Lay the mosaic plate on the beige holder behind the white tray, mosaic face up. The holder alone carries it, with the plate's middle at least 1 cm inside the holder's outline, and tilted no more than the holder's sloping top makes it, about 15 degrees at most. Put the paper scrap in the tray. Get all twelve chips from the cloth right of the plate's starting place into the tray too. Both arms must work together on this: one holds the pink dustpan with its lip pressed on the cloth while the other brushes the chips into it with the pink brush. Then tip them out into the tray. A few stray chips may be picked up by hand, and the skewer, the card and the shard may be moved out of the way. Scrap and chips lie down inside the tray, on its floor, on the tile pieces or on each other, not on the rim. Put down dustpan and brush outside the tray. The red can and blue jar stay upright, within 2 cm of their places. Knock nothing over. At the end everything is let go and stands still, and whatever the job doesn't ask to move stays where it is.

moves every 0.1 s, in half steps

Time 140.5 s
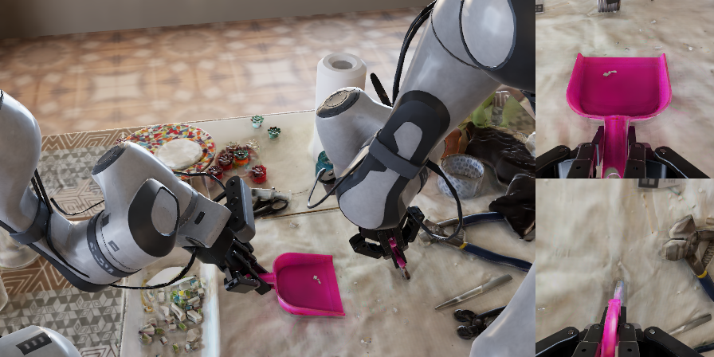C539 R555713456536593504589464528011e566561385 L498716446561579505509499400027e397589386

R455504474 L498500500
R455504474
R456504474 L498502500
R457504472
R457504472
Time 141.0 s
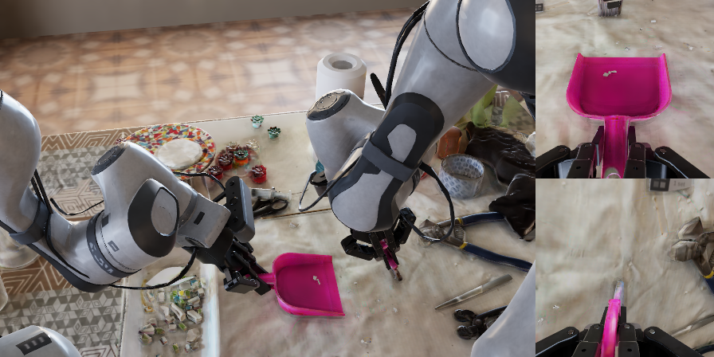C539 R552713455536593505589464528011e565561384 L498716446561579505509499400027e397589386

R457504472
R457504472
R457504472495504503490
R457504472495504503490
R455504470495504503490
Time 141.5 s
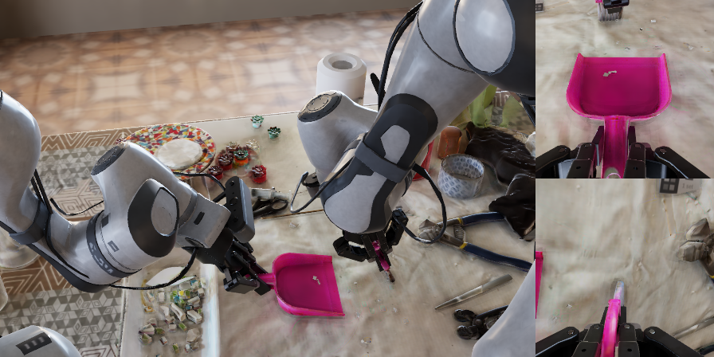C539 R548713454536593505589464528011e565561384 L498716446561579505509499400027e397589386

R455504470
R455504470
R457504470
R457504470496504501490
R458504468496504501490
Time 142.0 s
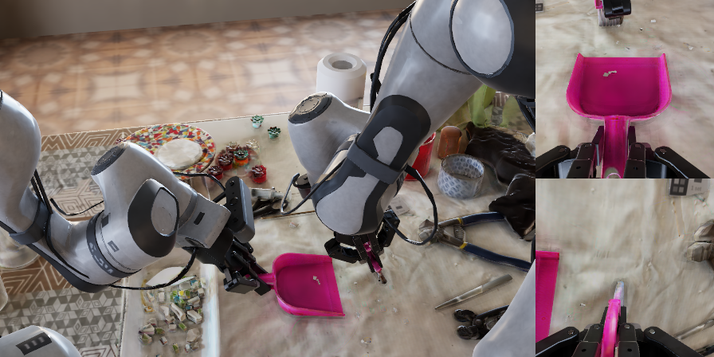C539 R545713454535593505589465528011e564562384 L498716446561579505509499400027e397589386

R458504468496504501490
R458504468496504501490
R460504469494504501490
R460504469494504501490
R460504469494504501490
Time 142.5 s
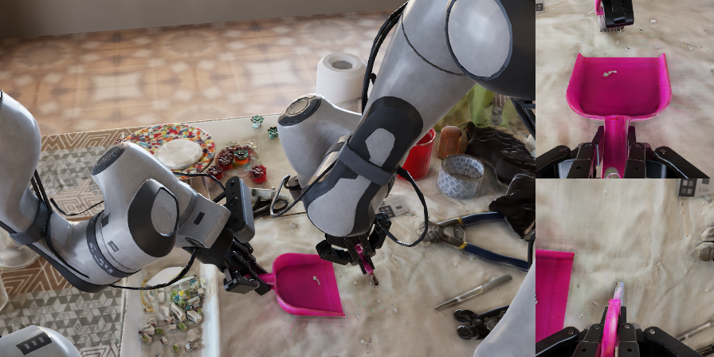C539 R541713453535593506589464528011e562562384 L498716446561579505509499400027e397589386

R458504468494502501490
R458504466494502501490
R458504466493502503490
R458504466495504503490
R460504467495504503490
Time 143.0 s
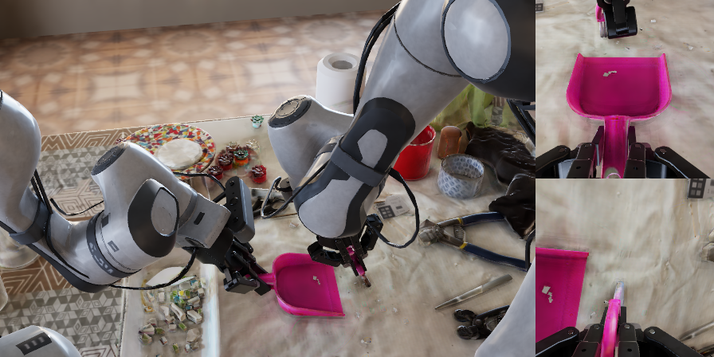C539 R538713452535593506589464528011e561562384 L498716446561579505509499400027e397589386

R460504469495504503490
R458504468493504503490 L500502500
R458504468493504505490
R458504468493504505490
R458502468493502505490 L500504500
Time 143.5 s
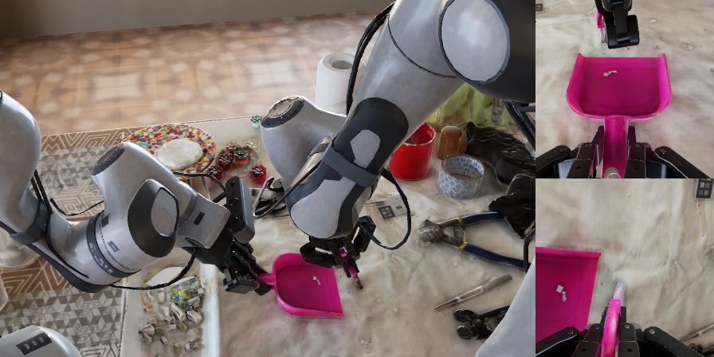C539 R534713451534594505590465527011e561562384 L498717446561579505509499400027e397589386

R460502467493502505490 L500504500
R460502467493502505490 L500504500
R462502469495502505490 L502506500
R462502469495502505490 L502506500
R462502469495502505490 L502506500
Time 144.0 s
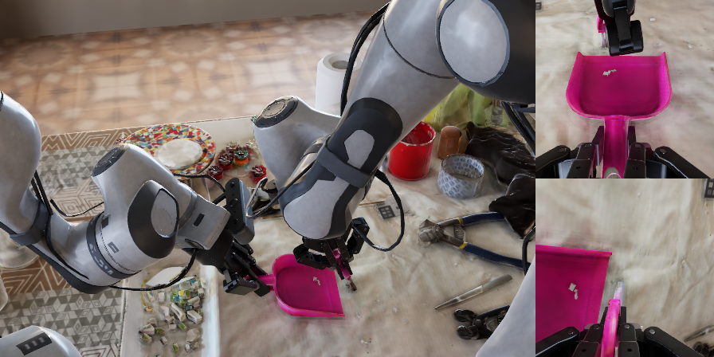C539 R531713449534594505590467527011e560562384 L498717446561579504509499400027e397589386

R462502469495502505490 L502504500
R460502469495502505490
R459502471494502507490 L502502502
R461500471494502509490
R461500471492502510490
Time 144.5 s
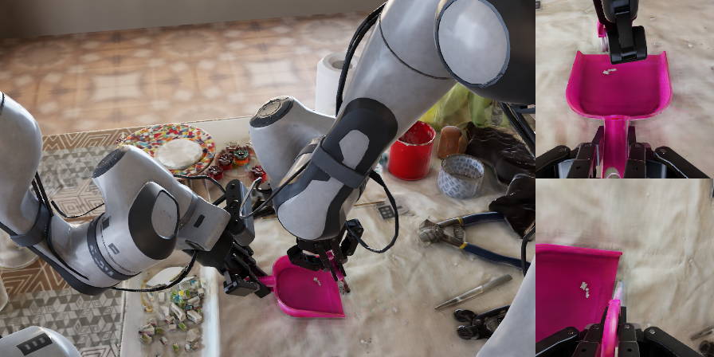C539 R529713448532595504591468527011e560562384 L498718445561579504509499400027e397590387

R461498471491500512490
R459496471491500514490
R457494470490498518490
R453492469491496523490 L502498502
R455492470491496525490
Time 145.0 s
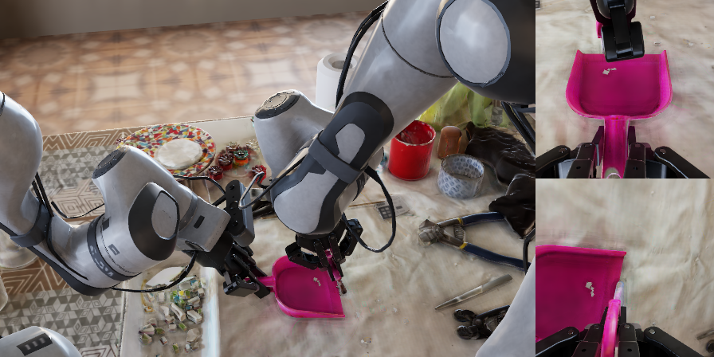C539 R528712448528596500593473526011e560562384 L498718446561579505509499400027e397590387

R450492467492496527490
R446492466492496527490
R441492463494494527490
R441476463495494523490
R439460462498494520490
